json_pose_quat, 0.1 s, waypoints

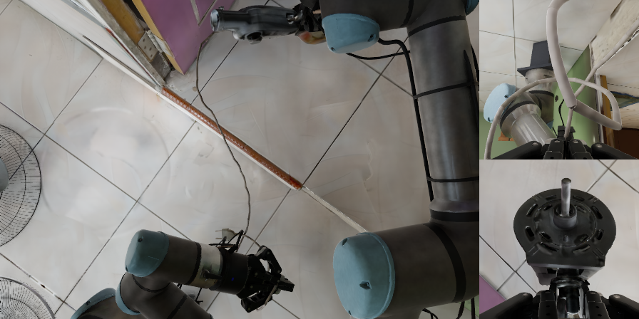R 800 -36 404, 12 -2 -99, -99 -11 -12, 28. L 206 14 434, -30 -85 -44, 94 -33 -1, 4. Camera 412 106 1130, 8 1 -100, 1 -100 -1
{"right": {"position": [0.800, -0.036, 0.404], "rotation": [0.033, -0.745, 0.665, -0.050], "gripper": 0.028}, "left": {"position": [0.206, 0.014, 0.434], "rotation": [0.303, 0.692, 0.492, -0.433], "gripper": 0.004}}

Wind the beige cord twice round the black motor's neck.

{"right": {"position": [0.793, -0.026, 0.387], "rotation": [0.032, -0.740, 0.669, -0.052], "gripper": 0.000}, "left": {"position": [0.219, 0.043, 0.514], "rotation": [0.304, 0.693, 0.491, -0.433], "gripper": 0.000}}
